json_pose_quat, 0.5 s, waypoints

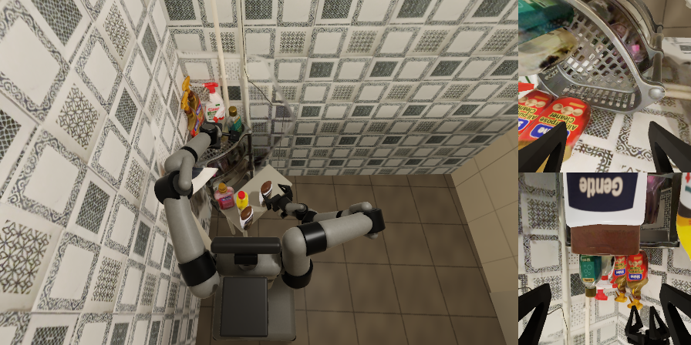R 357 -88 77, 77 53 -36, -56 83 1, 89. L 536 170 234, 32 10 -94, -95 7 -31, 64. Camera -158 -35 1229, 47 0 -88, 0 -100 0
{"right": {"position": [0.357, -0.088, 0.077], "rotation": [0.539, -0.241, 0.789, 0.168], "gripper": 0.089}, "left": {"position": [0.536, 0.170, 0.234], "rotation": [0.151, -0.679, 0.715, -0.075], "gripper": 0.064}}

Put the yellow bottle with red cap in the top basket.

{"right": {"position": [0.357, -0.089, 0.077], "gripper": 0.090}, "left": {"position": [0.386, 0.058, 0.177], "rotation": [0.262, -0.487, 0.823, 0.128], "gripper": 0.066}}
